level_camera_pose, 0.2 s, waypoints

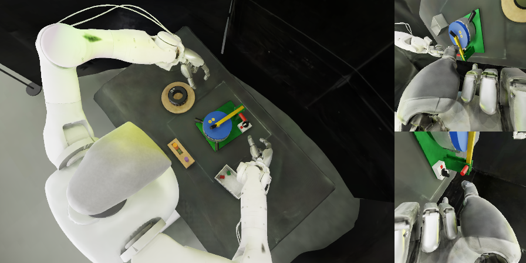R 242 984 200, -30 54 79, -82 -57 8, 59, tips -57 -61 201, -54 -131 201, -27 -77 97, -7 -79 92, 11 -87 82. L -13 872 437, 13 87 -47, 62 30 73, 60, tips -55 60 198, -56 132 198, -27 78 99, -5 80 94, 13 85 84. Camera 1119, -2 97 24, 100 2 0
R560746300470554579418443508059t500500500i500500500m500500500r500500500l500500500 L497718359513587453562530573060t500500500i500500500m500500500r500500500l500500500

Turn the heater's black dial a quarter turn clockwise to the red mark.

R565739293470554579418443508068t499502500i499497500 L497718359513587453562530573059
